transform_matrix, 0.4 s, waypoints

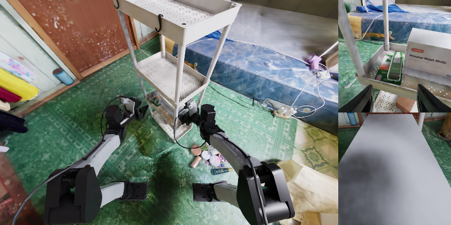R 414 -73 376, 71 61 -36, 65 -76 1, 80. L 430 161 411, 83 -53 -20, -53 -85 5, 53. Camera 56 -4 927, 53 2 -85, 1 -100 -1
right matrix: 0.271 0.653 0.707 0.414 0.244 -0.757 0.606 -0.073 0.931 0.008 -0.364 0.376; gripper: 0.080
left matrix: 0.193 -0.530 0.826 0.430 -0.068 -0.847 -0.528 0.161 0.979 0.046 -0.200 0.411; gripper: 0.053

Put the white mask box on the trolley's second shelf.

right matrix: 0.304 0.645 0.701 0.413 0.254 -0.764 0.593 -0.077 0.918 -0.002 -0.397 0.354; gripper: 0.039
left matrix: 0.193 -0.530 0.826 0.430 -0.068 -0.847 -0.528 0.161 0.979 0.046 -0.200 0.412
